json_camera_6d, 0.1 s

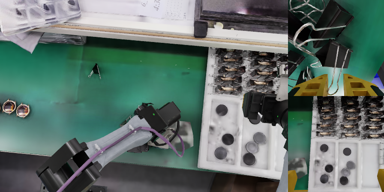R 307 13 758, 6 -25 97, 100 8 -4, 93. L -32 135 1003, -23 26 94, -7 96 -28, 14. Camera 1046, 0 -27 -96
{"right": {"position": [0.307, 0.013, 0.758], "rotation": [0.070, -0.964, -0.257, 0.996, 0.083, -0.040], "gripper": 0.093}, "left": {"position": [-0.032, 0.135, 1.003], "rotation": [0.971, 0.134, 0.197, -0.075, 0.957, -0.282], "gripper": 0.014}}

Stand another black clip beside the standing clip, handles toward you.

{"right": {"position": [0.307, 0.013, 0.758], "rotation": [0.069, -0.964, -0.257, 0.996, 0.082, -0.040], "gripper": 0.093}, "left": {"position": [-0.031, 0.135, 1.003], "rotation": [0.971, 0.135, 0.197, -0.075, 0.956, -0.285], "gripper": 0.000}}
